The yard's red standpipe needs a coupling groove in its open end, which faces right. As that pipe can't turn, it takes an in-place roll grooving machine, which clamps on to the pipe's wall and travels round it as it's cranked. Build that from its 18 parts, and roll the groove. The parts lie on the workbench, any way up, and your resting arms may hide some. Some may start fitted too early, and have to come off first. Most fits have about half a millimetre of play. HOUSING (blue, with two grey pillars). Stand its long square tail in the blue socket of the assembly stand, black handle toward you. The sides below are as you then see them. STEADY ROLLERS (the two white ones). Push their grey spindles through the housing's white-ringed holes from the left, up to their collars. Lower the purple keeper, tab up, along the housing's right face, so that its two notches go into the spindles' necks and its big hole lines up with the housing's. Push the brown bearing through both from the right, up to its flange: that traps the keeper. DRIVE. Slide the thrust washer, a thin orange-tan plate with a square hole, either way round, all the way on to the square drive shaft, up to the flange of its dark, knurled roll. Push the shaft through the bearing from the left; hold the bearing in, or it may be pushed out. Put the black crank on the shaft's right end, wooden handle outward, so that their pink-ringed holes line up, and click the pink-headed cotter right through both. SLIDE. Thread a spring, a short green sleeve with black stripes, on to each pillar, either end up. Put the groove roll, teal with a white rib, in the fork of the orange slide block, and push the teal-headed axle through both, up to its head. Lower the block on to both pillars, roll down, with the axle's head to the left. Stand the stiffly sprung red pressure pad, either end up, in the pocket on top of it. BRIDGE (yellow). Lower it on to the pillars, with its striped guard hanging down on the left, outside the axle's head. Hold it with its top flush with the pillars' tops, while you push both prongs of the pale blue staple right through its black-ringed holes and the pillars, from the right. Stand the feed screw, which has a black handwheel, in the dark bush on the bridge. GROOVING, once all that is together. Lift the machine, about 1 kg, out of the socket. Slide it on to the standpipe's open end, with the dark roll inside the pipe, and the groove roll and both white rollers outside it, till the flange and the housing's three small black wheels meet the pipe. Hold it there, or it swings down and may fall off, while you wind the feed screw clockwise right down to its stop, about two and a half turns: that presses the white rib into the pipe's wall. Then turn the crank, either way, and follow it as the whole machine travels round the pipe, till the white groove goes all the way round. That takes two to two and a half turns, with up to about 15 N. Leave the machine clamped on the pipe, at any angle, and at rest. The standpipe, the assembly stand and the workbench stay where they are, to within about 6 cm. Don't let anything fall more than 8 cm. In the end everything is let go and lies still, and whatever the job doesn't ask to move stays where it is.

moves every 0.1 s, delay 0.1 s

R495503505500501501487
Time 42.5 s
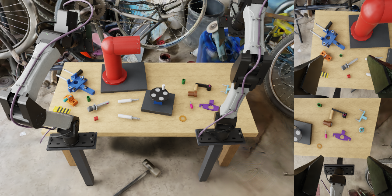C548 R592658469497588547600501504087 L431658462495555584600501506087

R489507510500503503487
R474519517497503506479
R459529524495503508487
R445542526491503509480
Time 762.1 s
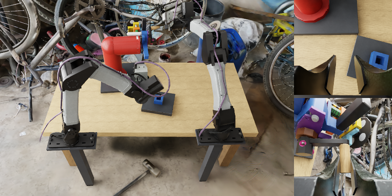C548 R511683536402518507494435576019 L493717457491544589600501509036

R498501499
R498501499
R498501499
R498501499
R498501499
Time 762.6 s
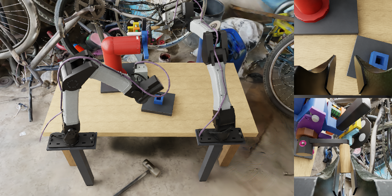C548 R511683536402517507494434575019 L493717457491544589600501509036

R495496494499498501490
R492492489499496502490
R493489487499496502490
R494486485501496502490
R494483482501496502490
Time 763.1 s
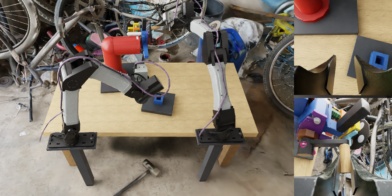C548 R511681535402516506494435576019 L493717457491544589600501509036

R494483480502497502490
R494484478503497502490
R495485478504498503490
R495488478505498503490
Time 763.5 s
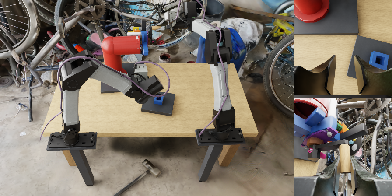C548 R512678526401514503494436577019 L493717457491544589600501509036

R495490479506499502490
R495492480506499502490
R496496481506500502490
R497499481506500502490
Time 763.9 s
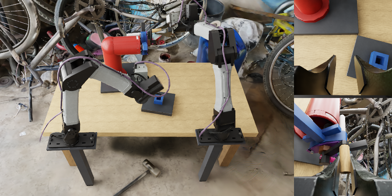C548 R512677519401512502493435576019 L493717457491544589600501509036

R498501481506500502490
R497504482505500501490
R497506483505500501490
R497508485504500501490
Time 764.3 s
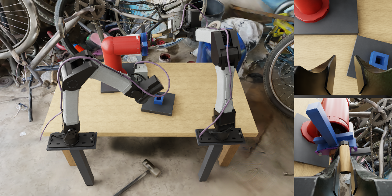C548 R513680511401511500493435575019 L493717457491544589600501509036

R497509486503500501490
R497509489501500500490
R497510491500501499490
R496506495
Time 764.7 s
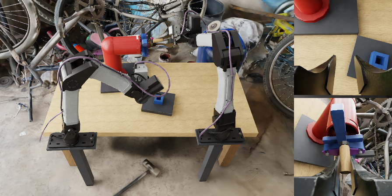C548 R514683507400510500493435576019 L493717457491544589600501509036

R496503498
R495500501
R495500501
R495500501
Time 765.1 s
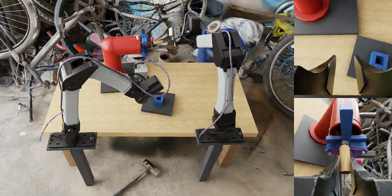C548 R514684506401510500493436577019 L493717457491544589600501509036

R495500501
R495500501
R496500501
R496500501
R496500501
R496500501
R496500501
R496500501
R492502499504501499490
R488505496506501499490
R489508493506502499490
R489512490505501500490
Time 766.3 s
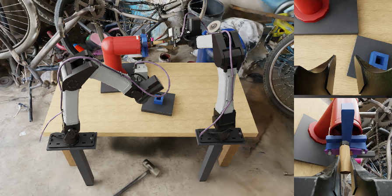C548 R514685505401510502495434575019 L493717457491544589600501509036

R489518488504501500490
R489522486504500499490
R489527488
R489530490502501498490
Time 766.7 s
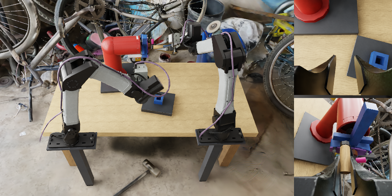C548 R514691500401510503495433574019 L493717457491544589600501509036

R489533493
R489535495501501498490
R490537499501501497490
R491542501499501497490
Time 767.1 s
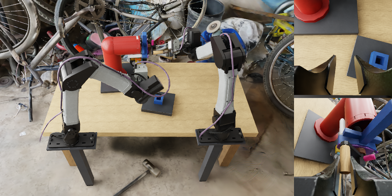C548 R514694498401510504496430572019 L493717457491544589600501509036

R492549504497501496490
R493556507495502495490
R494557512495503494490
R495552519497505494490
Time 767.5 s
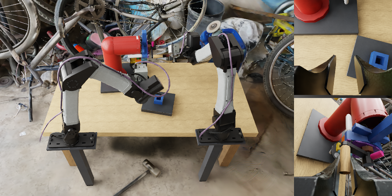C548 R514703496401511501493435576019 L493717457491544589600501509036

R496543524500505494490
R497538527501505495490
R497534531501505495490
R498528534501506495490
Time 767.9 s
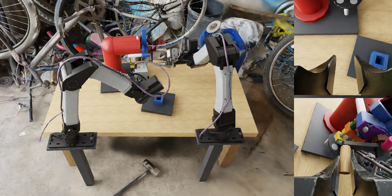C548 R514711499401513501493438578019 L493717457491544589600501509036

R498519534503505495490
R498514533504505496490
R498509532506505497490
R498504533509505498490
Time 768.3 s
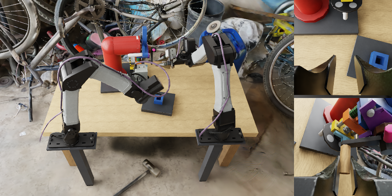C548 R513715502401516501492442581019 L493717457491544589600501509036

R498502531510505498490
R498501530511505498490
R498501530512506498490
R499501530512506498490
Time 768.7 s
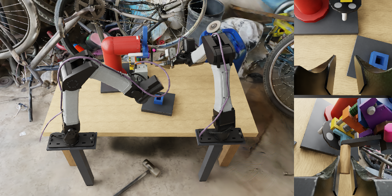C548 R513715502401516500491444582019 L493717457491544589600501509036

R499501530512506498490
R498501530512506498490
R498501530512506498490
R499501530512506498490
R499501530512506498490
R498501530512506498490
R498501530512506498490
R499501530512506498490
R499501530512506498490
R500500500500500500490
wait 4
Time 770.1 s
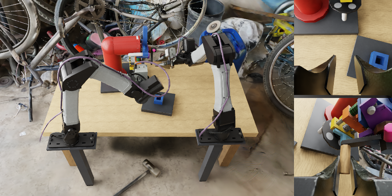C548 R513716502401516500491444583019 L493717457491544590600501509036

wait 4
L507498508503501496500
L514497515505501492500
L515498528508502491500
L511502538510502493500
L501501549512500495500
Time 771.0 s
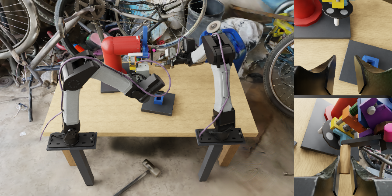C548 R513716502401516500491444583019 L498716463496538592599493508036

L497497553514500497500
L496508546512500498500
L495521537511501499500
L493537526505502502500
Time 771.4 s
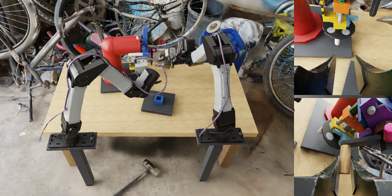C548 R513716502401516500491444583019 L495722478491527596599494511036

L490543519501503504500
L491530517499503503500
L493519515498503503500
L496510513499503501500
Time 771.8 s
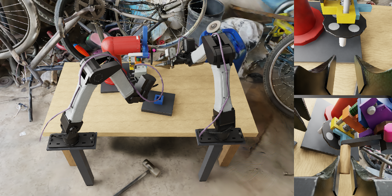C548 R513716502401516500491444583019 L491732483490528595599500511036

L499506512
L501505514500503499495
L502504516500502498495
L503502519501502497500
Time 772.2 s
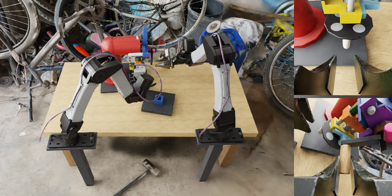C548 R513716502401516500491444583018 L489735486489529595599503511032

L504502519501502497500
L504502519501503497500
L504502519501503497500
L503502517501502497500
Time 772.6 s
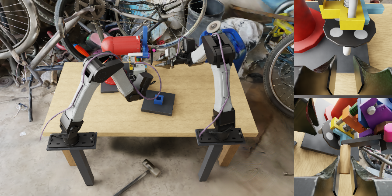C548 R513716502401516500491444583018 L489736489489529595599503511032

L503502515501502497500
L503500511501502498500
L504499509501502498500
L504498507501502497500
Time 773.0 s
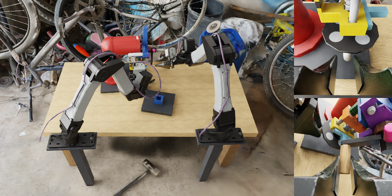C548 R513716502401516500491444583018 L489737492488529595599503511032

L504499507501502497500
L503500506501502497500
L503499506501502497500
L503499505
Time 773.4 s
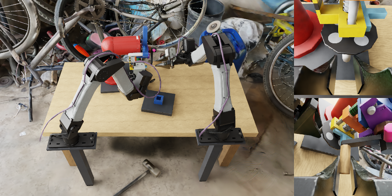C548 R513716502401516500491444583018 L489737492489529595599502511032

L503498504
L503499502
hold
hold
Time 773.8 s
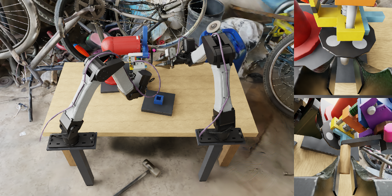C548 R513716502401516500491444583018 L490737493491529595600500509032

L499500500500500500468
L499500500500500501468
L499500500499500501485
L499500499499500500486
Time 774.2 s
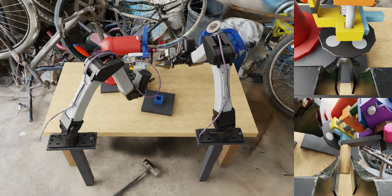C548 R513716502401516500491444583018 L490737493491529595600500509015

L499500500500500500486
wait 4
R500496504509503499490 L499502493496499502490
R499491507518506499490 L498504487493498504490
R500495508514505498490 L497503480491498505490
R501501509507504498490 L494502473489499506490
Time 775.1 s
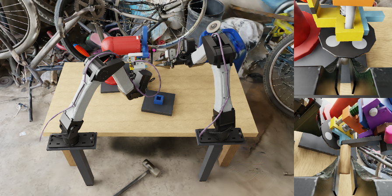C548 R513715502401517504492437577018 L490736493491531594600500510015

R501504515503503498490 L492498465487499506490
R501505519501503499490 L491496458486499507490
R500505524 L491492455486499506490
R500505528 L490489455486499506490
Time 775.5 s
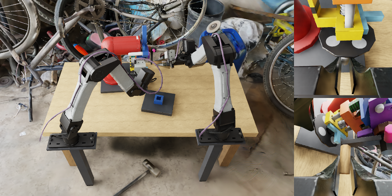C548 R513716505402518505493437577018 L491733486491540591600501509015

R500501528500501499490 L490486457487499506490
R501497528 L490483459489499506490
R501493527 L490481461489499506490
R501490526500500501490 L490478463490499506490
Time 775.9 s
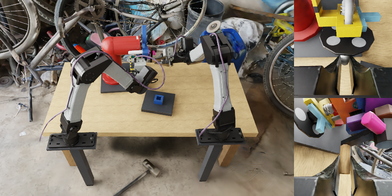C548 R513717511402520506492438578018 L492726477492548587600501509015

R501486525 L489476465490499506490
R501484523 L489473466491499506490
R501480521 L489470468491499505490
R501478520 L490467469492499505490
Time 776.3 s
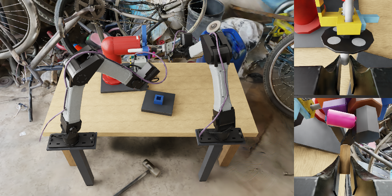C548 R512713517402520508494437578018 L492720472492554584600502509015

R501477516499498502490 L490465471492499504490
R501477512498497502490 L490463473493499504490
R501476509497497502490 L489462476493499504490
R501475507497497502490 L489460478494499503490
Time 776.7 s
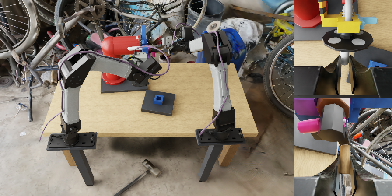C548 R512706523403520510494435576018 L493711467491561579600503509015

R502473504497497502490 L490456483495499502490
R502470502497497502490 L490452486497499501490
R503468499496497502490 L491447491503498501490
R504465497496497502490 L492443495508498500490
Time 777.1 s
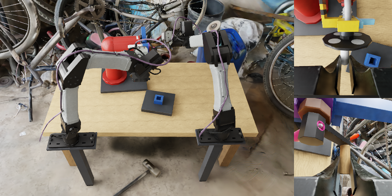C548 R512701524403520509494435576018 L494704464492566575600503508015

R503460494497497502490 L491441498512498500490
R503454491498497502490 L491438500514498500490
R502452488499497503490 L491435503515497500490
R500452485499497503490 L490433506516497500490
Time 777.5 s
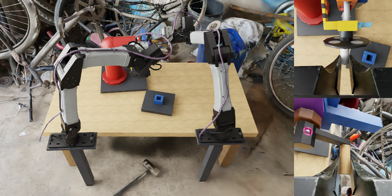C548 R512693524403520510494435576018 L494694463492564577600503507015

R500455482499497503490 L490432510516497499490
R499456480498497502490 L489431514517496499490
R498460479498497502490 L490436515517496498490
R497464479498497502490 L491440515517496498490
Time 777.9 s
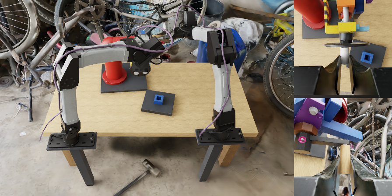C548 R513684521403520510494434575018 L495685463493562578600504506015

R496471482498497503490 L492448515516496498490
R496474483499497503490 L493452515515496497490
R496478486499497503490 L492457514515495497490
R495481488499497503490 L492461514514495497490
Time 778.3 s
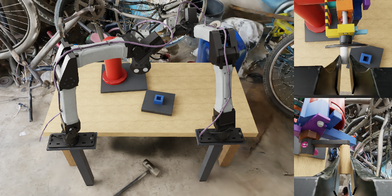C548 R513681519402520510494434575018 L495682464494561579600504505015

R496485490499497502490 L492463513514495497490
R496486490499497502490 L492464513514495497490
R496486491499497502490 L493464513514494496490
R496486491499497502490 L493464513514494496490
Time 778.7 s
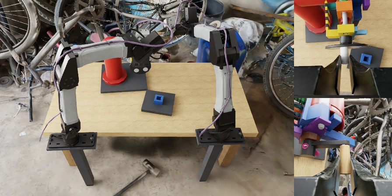C548 R513681519402520510494434575018 L495681464494560579600505504015

R496486491499497502490 L493464513514494496490
R496486491499497502490 L493464513514494496490
R496487491499497502490 L493466512513494496490
R496488492499497502490 L493469512513494497490
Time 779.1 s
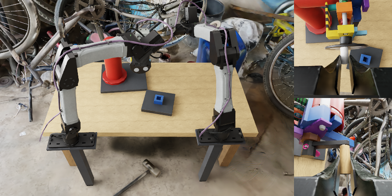C548 R513680519402519509494434575018 L495679465494558581600503505015

R496489493499498502490 L493472511512495497490
R497491494498498502490 L493479510510495498490
R497493495 L494484508508496499490
R497496497 L494490506505496500490
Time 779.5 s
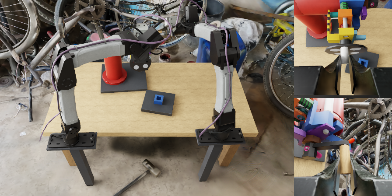C548 R513677517402518507494434575018 L494674466494554584600500507015

R497497498 L495494505504497500490
R497498499 L495495504503497500490
R497498499 L496496504502498500490
R497498499 L496497503
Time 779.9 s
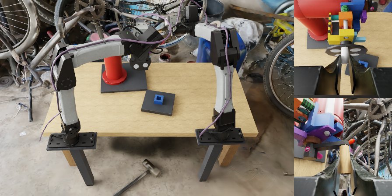C548 R512677517402518507494434575018 L494673467493552585600500507014

R497499499 L496498503
R497499499 L496498503
R497499499 L496499502
R497499500 L496499502
R497499500 L497499502
R497499500 L497499502
R497499500 L497499502
R497499500 L497499502
R497500500 L497499502
R497500500 L497500502
R497500500 L498500501
R497500500 L498500501
R497500500 L498500501
R497500500 L498500501
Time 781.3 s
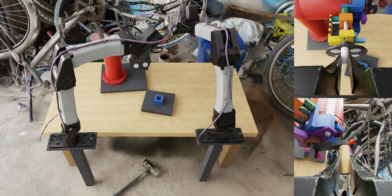C548 R512677517402517507494434575018 L494672467493551586600500508014

R497500500 L498501501
R497500500 L498501501
R497500500 L498502500
R497501500 L498503500
R497501501 L498503500
R494499497 L495498504501498502490
R489496493497499500490 L492494507503497502490
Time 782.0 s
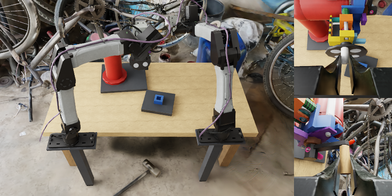C548 R512677517402517507494434575018 L494672467493551586600499508014

R490493489 L492486511504497502490
R491491486498499501490 L493480514506498502490
R492488482499498501490 L493472518507498502490
R493488479500498501490 L493470520508498503490
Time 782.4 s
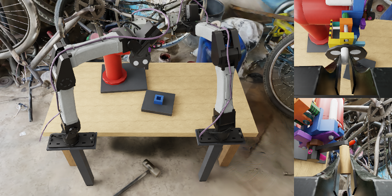C548 R513674514402517506494435575018 L493666470494547588600497509015

R494490479501498502490 L494471522507499504490
R494492478 L495475521506500505490
R495495480501498502490 L498479520505501507490
R496497482501498502490 L503482520504502507490
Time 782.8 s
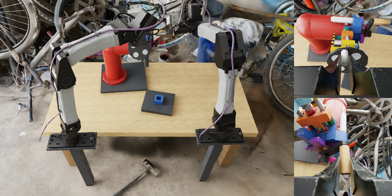C548 R513670506401516505493434575018 L490655479492540591599494512015

R497500484502498503490 L506482522505503506490
R498502485502498503490 L507481523505503505490
R499505487502499503490 L507483524505504505490
R500507488 L508482526506504504490
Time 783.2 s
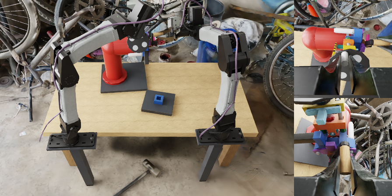C548 R513670500401514503493433574018 L489649485490535593599495513015

R501510491501500502490 L510484527506505504490
R501512493 L511485528506505504490
R501514495501500502490 L512486530506505504490
R501516496 L512488531506506503490
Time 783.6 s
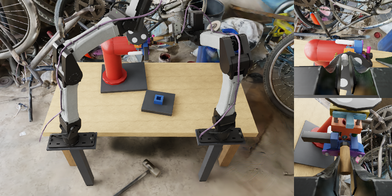C548 R513673495401512501493432573017 L487644494488529595599496514015

R501519499 L512489532506506503490
R501521501500501501490 L513491533506507503490
R501523504 L514493534505507503490
R501525507500502501490 L514496534505508504490
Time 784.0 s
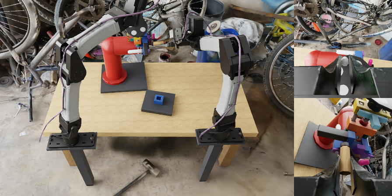C548 R513677492401511500492431572017 L486641503486524596599497515015

R501526510500501502490 L515499535504508504490
R501528513 L515502536504509504490
R501531517 L515505539503509503490
R501533519499501501490 L515508539502509503490
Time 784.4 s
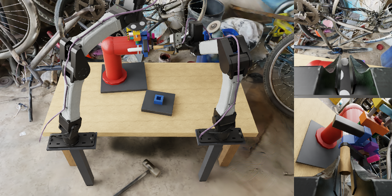C548 R514684492400509498492432573017 L485640512485520597599498515015

R500532521 L515510537501509502490
R499531522498503500490 L515512534501508502490
R499528521498504499490 L515513528500508503490
R499525520498504499490 L514514524500508503490
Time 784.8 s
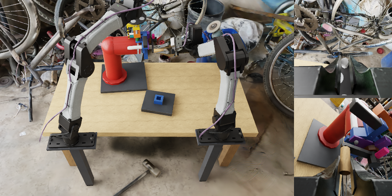C548 R514689494400508496492433574017 L484641519484518597599498516015

R499520518498504499490 L515513518499509503490
R499517516498504499490 L516513514499509503490
R499516515498504498490 L517513512499509503490
R499515515498504498490 L517513512499509503490
